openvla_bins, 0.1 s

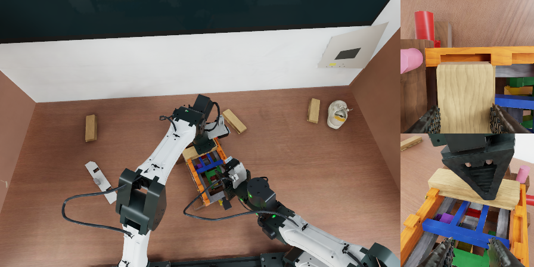R 72 126 738, -59 -47 65, 77 -56 30, 26. L 23 43 807, 26 35 90, 41 80 -43, 38. Camera 865, -1 -48 -88

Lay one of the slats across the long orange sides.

128 128 128 128 128 128 73 128 128 128 128 128 128 0
